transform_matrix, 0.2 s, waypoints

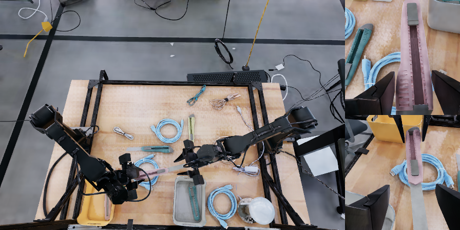R -136 -18 157, -22 82 -53, 97 25 0, 47. L -165 138 117, 21 -63 -75, -96 -27 -4, 35. Camera -295 4 1033, 41 1 -91, 2 -100 0
right matrix: -0.133 0.967 -0.216 -0.136 0.517 0.253 0.817 -0.018 0.845 -0.003 -0.534 0.157; gripper: 0.047
left matrix: 0.173 -0.963 0.207 -0.165 -0.729 -0.266 -0.630 0.138 0.662 -0.042 -0.748 0.117; gripper: 0.035

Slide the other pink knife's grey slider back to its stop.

right matrix: -0.127 0.968 -0.216 -0.137 0.518 0.250 0.818 -0.014 0.846 -0.008 -0.533 0.154; gripper: 0.048
left matrix: 0.173 -0.963 0.207 -0.165 -0.729 -0.267 -0.630 0.138 0.662 -0.041 -0.748 0.117; gripper: 0.000
